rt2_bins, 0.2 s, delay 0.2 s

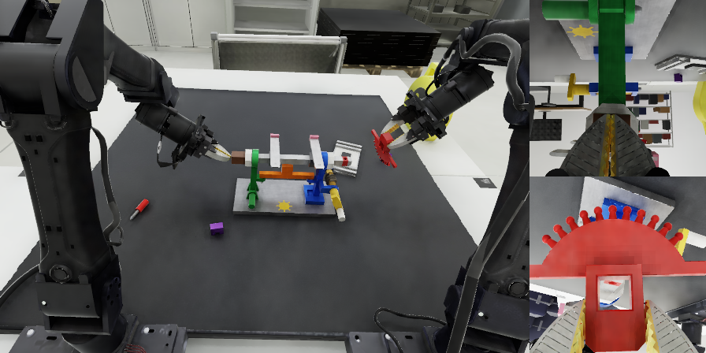R 373 -239 190, -1 66 -75, -95 -25 -21, 28. L 361 127 132, 1 -82 -57, 100 1 0, 0. Camera -155 38 522, 76 -1 -65, 2 -100 4

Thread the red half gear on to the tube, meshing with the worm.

0 125 136 121 133 138 120 255 128 128 128 128 128 128 255
